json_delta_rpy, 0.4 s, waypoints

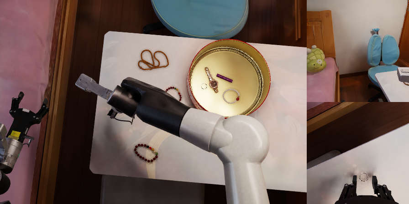R 403 160 29, 10 21 -97, 91 -42 0, 32. L 374 391 181, 94 -17 -28, -17 -99 3, 69. Camera 216 14 1303, 16 2 -99, 10 -100 0

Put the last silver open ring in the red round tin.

{"right": {"position": {"x": -0.4, "y": 0.4, "z": -17.0}, "grip": 0.47}, "left": {"position": {"x": 0.2, "y": -0.3, "z": 0.2}, "rotation": {"roll": -0.1, "pitch": -0.1, "yaw": 0.1}}}
